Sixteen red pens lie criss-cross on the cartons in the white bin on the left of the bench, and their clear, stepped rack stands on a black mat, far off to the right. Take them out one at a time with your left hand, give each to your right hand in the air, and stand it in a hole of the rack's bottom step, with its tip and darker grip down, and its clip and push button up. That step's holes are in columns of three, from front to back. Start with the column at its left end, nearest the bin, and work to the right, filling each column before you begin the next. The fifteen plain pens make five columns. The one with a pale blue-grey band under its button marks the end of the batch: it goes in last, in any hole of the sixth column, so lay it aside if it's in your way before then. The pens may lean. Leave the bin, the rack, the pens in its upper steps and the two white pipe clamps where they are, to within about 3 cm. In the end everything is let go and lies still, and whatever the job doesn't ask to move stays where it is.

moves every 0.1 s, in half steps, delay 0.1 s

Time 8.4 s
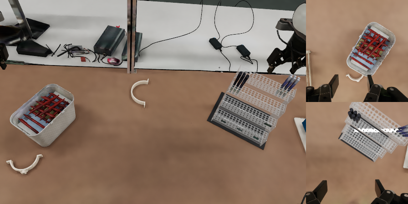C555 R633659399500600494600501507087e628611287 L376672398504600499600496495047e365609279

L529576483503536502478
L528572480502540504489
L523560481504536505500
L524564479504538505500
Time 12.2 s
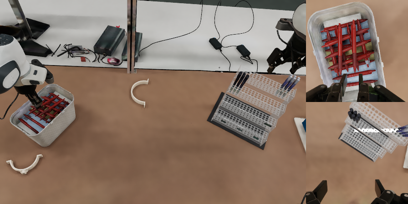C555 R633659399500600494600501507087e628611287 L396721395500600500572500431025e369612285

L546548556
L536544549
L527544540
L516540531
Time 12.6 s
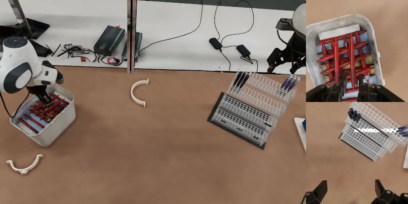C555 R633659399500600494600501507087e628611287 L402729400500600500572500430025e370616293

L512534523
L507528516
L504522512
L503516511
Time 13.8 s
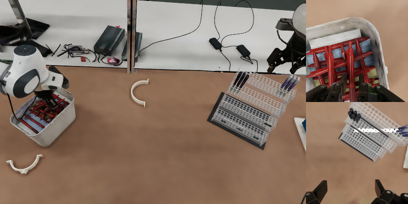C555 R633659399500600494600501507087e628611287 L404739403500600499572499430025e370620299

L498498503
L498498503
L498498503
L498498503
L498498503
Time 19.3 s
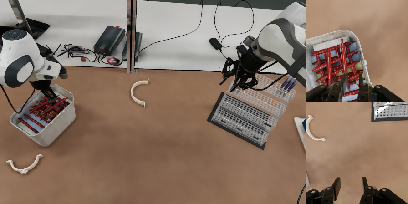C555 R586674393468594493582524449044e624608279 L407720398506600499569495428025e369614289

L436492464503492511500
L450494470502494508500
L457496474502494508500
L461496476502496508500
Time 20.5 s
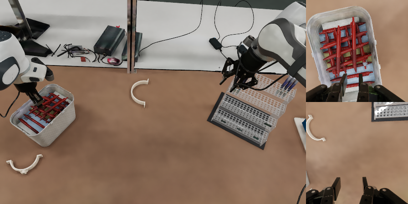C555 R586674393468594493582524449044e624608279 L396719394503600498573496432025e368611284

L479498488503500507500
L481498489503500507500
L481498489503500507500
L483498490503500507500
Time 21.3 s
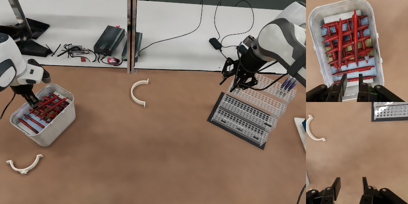C555 R586674393468594493582524449044e624608279 L393718391500600499573499432025e368610281

L503502507
L501502505
L501502505
L502502504
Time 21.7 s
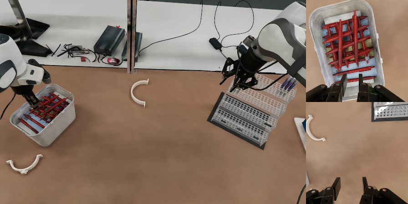C555 R586674393468594493582524449044e624608279 L393718392500600500573500432025e368610280

L502502504
L502502504
L502502504
L502502504
L490508505500514500500
L480512507500528500500
L474514508498542499500
L471514506498550499500
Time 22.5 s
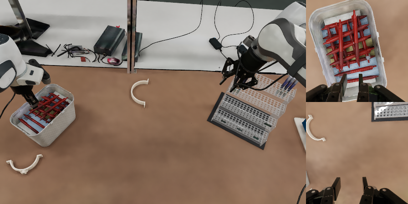C555 R586674393468594493582524449044e624608279 L392718392499600500568500427025e368610281

L471514506498554499500
L474514505501556498500
L474514505501556498500
L473514502498556499500
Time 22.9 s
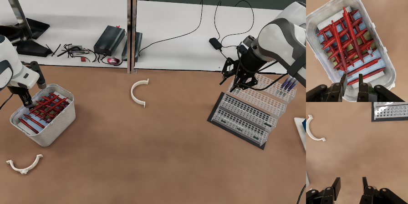C555 R586674393468594493582524449044e624608279 L388720393500600500544500410025e367610282

L473512502498556499500
L473512502498556499500
L473512502500556500500
L473514502501556498500
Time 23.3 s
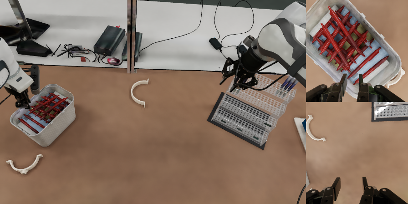C555 R586674393468594493582524449044e624608279 L385721394499600500522500402025e366611282

L473514502499556497500
L473514502498556499500
L475512503498556499500
L476512504499556497500
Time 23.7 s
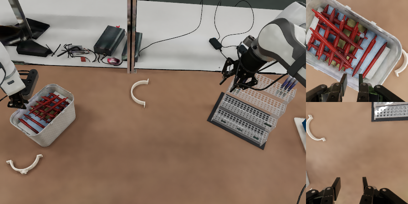C555 R586674393468594493582524449044e624608279 L381723394499600500491500400025e365611283

L476512504499556497500
L476512504499554497500
L482510503499540497500
L485510502501532498500
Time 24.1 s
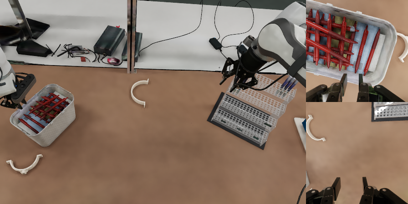C555 R586674393468594493582524449044e624608279 L377724395499600500466500406025e364611283

L485510502500528500500
L483510501500530500500
L480512502498530499500
L485510502499522497500
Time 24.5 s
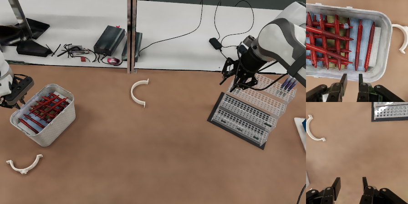C555 R586674393468594493582524449044e624608279 L376725395499600500456500410025e364611284

L488508500499514497500
L495504501499508497500
L498504499499506497500
hold
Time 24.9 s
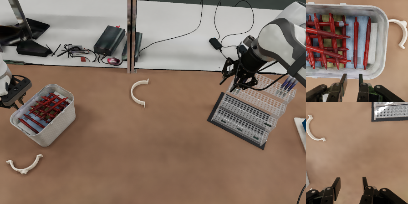C555 R586674393468594493582524449044e624608279 L374725396499600500451500413025e363612284

hold
hold
hold
hold
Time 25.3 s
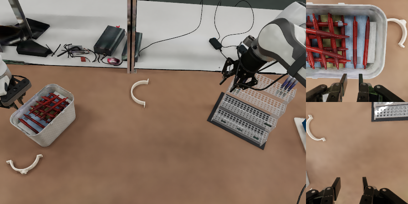C555 R586674393468594493582524449044e624608279 L374726395499600500449500414025e363612284

hold
L504500500
L504498500
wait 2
L509494501500482500500
L515490502500466500500
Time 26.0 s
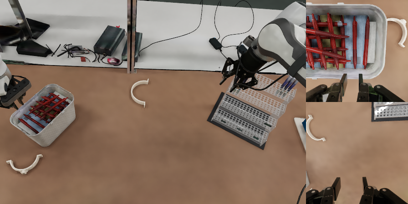C555 R586674393468594493582524449044e624608279 L374726396500600500449500414025e363612285

L520486502500452500500
L523484504500444500500
L523482504500442500500
L520480505498440499500
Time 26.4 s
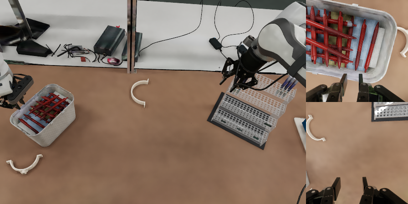C555 R586674393468594493582524449044e624608279 L376726396500600500472500404025e364612285

L519478504498440499500
L517478503498440499500
L516478500497440501500
L515478498496440500500
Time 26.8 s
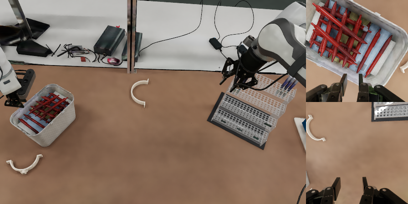C555 R586674393468594493582524449044e624608279 L378724397500600502497502400025e364612285

L515478498496440500500
L515478498496440500500
L515478498496440500500
L515478498496440500500
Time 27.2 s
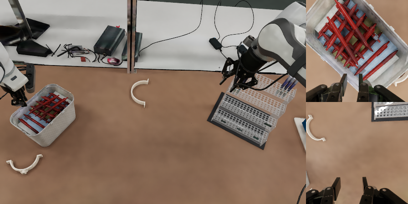C555 R586674393468594493582524449044e624608279 L380723398500600502529501404025e365612285

L515478498496440500500
L514478499496440500500
L517476499496440500500
L519476500496440500500
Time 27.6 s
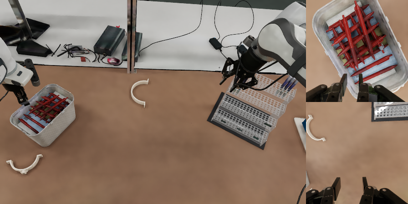C555 R586674393468594493582524449044e624608279 L383721398500600502556501417025e365612285

L514480499496458500500
L510484499496474500500
L504488498496486500500
L502490497495490501500
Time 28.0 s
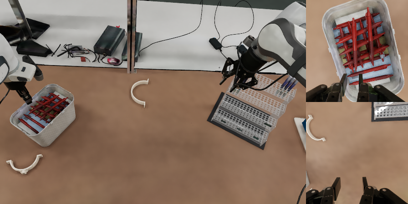C555 R586674393468594493582524449044e624608279 L384720399501600502568501426025e366612285

L502490497495492501500
L502490497495494501500
L503492499
L504496500
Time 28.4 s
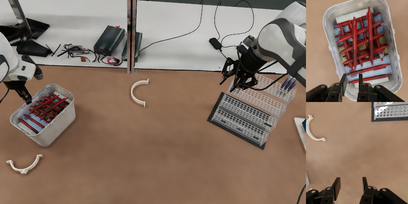C555 R586674393468594493582524449044e624608279 L384719398500600500569500428025e366612285

L502500501
hold
L499504502
hold
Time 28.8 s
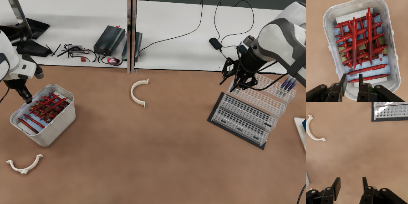C555 R586674393468594493582524449044e624608279 L385718398500600500570500429025e366612285

hold
hold
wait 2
L494502499500516500500
L487508495500534500500
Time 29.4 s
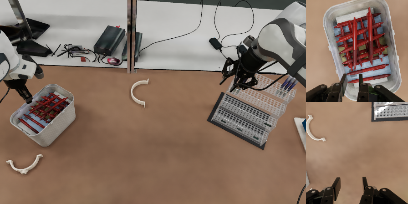C555 R586674393468594493582524449044e624608279 L385719398500600499570500428025e366612285

L483510494501548498500
L478512494501556498500
L477514491501558498500
L480516490503558499500
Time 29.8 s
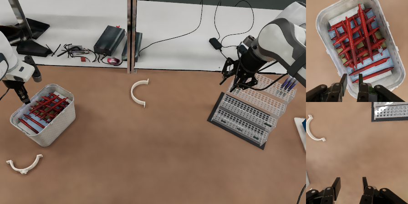C555 R586674393468594493582524449044e624608279 L382719398500600499550499413025e366612285

L483516490503558499500
L485516491503558499500
L486516492503560499500
L485516493504560500500
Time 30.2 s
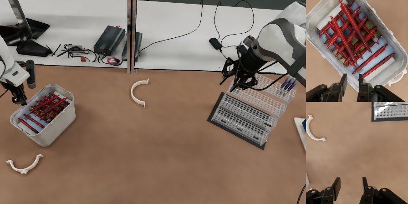C555 R586674393468594493582524449044e624608279 L380721397500600497523498403025e365612286

L485516493505560499500
L484516492505560499500
L484516492504560500500
L484514492504560500500
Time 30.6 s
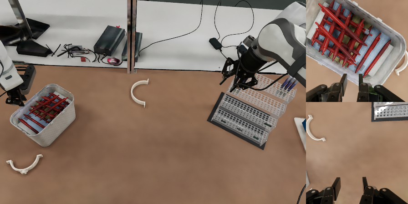C555 R586674393468594493582524449044e624608279 L378722397500600498494498400025e364612286

L484514492504560500500
L484514492504560500500
L482516491504556500500
L481516493504550500500
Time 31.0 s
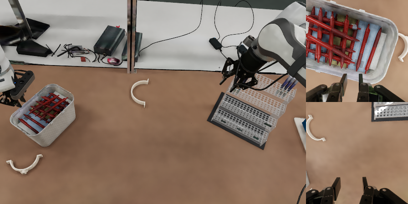C555 R586674393468594493582524449044e624608279 L376723396501600497466498406025e364612285

L481516493506544501500
L487514495506530501500
L491512495504518500500
L494508494504510500500
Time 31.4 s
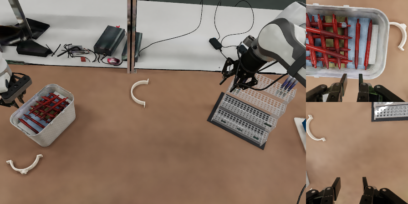C555 R586674393468594493582524449044e624608279 L374725396501600498451498413025e363612285

L496506495504508500500
L496506495504506500500
L498506496504506500500
L496506495503504502500
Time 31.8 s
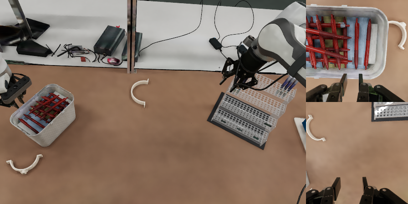C555 R586674393468594493582524449044e624608279 L374725396501600498450499413025e363612285

L497502493
L496498495
L496494495
L495492497
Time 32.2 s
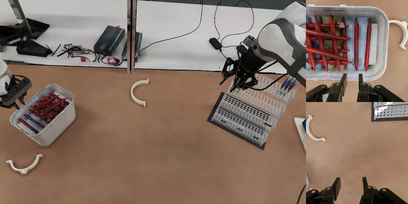C555 R586674393468594493582524449044e624608279 L375726396501600499449500414025e363612285

L495492497
L495496497
L495500497
L496502500
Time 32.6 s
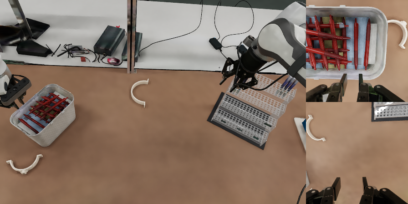C555 R586674393468594493582524449044e624608279 L374725396501600500449500414025e363612284

hold
hold
hold
hold
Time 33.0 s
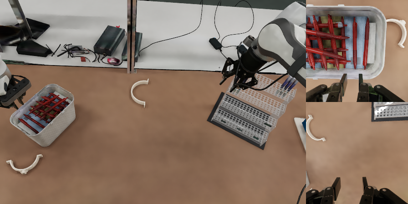C555 R586674393468594493582524449044e624608279 L374725395500600500448500414025e363611284

L523514488
L547526472
L552530471
L560542466
L556546466
L545540471
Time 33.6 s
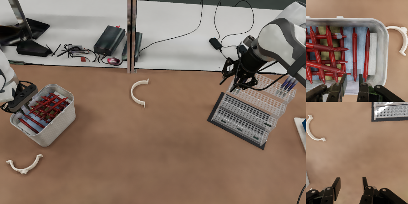C555 R586674393468594493582524449044e624608279 L382731391500600499448499415025e364611284

L531544479
L521542489
L515540495
L512540500
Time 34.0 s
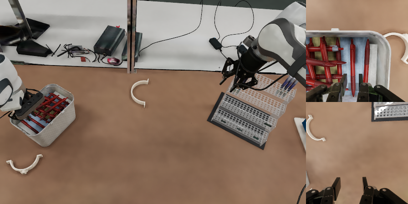C555 R586674393468594493582524449044e624608279 L385737387500600499448499415025e365612284

L511538504
L510536506
L509532508
L508530510
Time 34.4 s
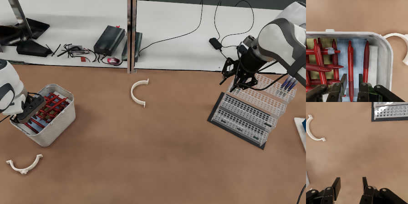C555 R586674393468594493582524449044e624608279 L386741386500600499448499415025e365612286

L508528510
L508528510
L507522509
L507518509
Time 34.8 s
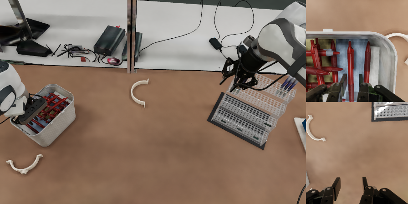C555 R586674393468594493582524449044e624608279 L386744387500600499448499415025e365613287

L507514509
L507510509
L507510509
L507510509
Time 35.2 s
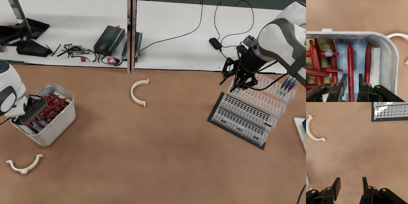C555 R586674393468594493582524449044e624608279 L386744387500600499448499415025e365613288

L505508508
L503506507
L501504505
L501500505
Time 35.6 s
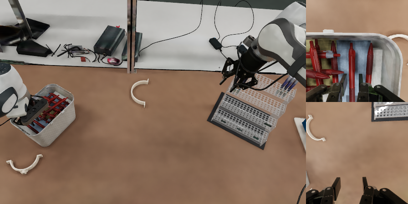C555 R586674393468594493582524449044e624608279 L387745387500600500449500414025e365614289

L500498504
L500498504
hold
hold
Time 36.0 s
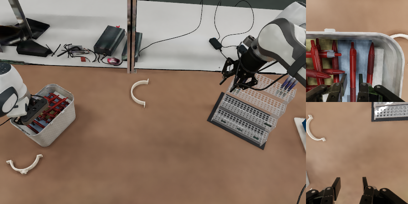C555 R586674393468594493582524449044e624608279 L387745388500600500449500414025e365614289

hold
hold
hold
R477506496499504502500 L499498497500500500475
R457512490498506503500 L499498497500500500475
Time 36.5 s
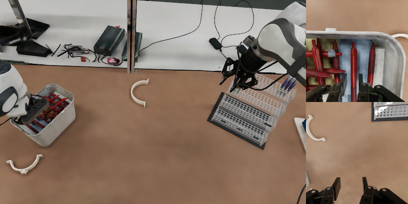C555 R586674393468594493582524449044e624608279 L387745388500600500449500414024e365614289

R434518486495516509500 L499498497500500500476
R419520487495522513500 L499498497500500500491
R422520486493526515500 L499468497500500500492
R431518487493528515500 L499438497500500500492
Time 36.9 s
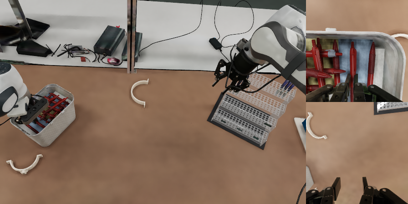C555 R576677391464593492577525441044e623608278 L387745388500600500449500414009e365614289

R447512487495524513500 L499426497
R452510487495522513500 L505406491
R453506486495522513500 L513396487
R453506486495522513500 L516392484
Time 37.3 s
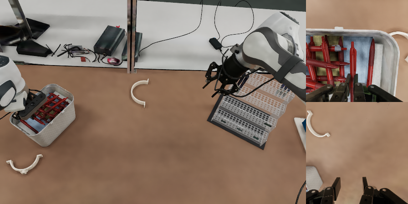C555 R568680390458591491569525432044e623608278 L386735390497600501449499414009e366612285

R451506485495524513500 L546406481499496490492
R449506484495524513500 L572424478498494485492
R450506482495524513500 L592442476498492480492
R450506482495522513500 L603458476497488477492
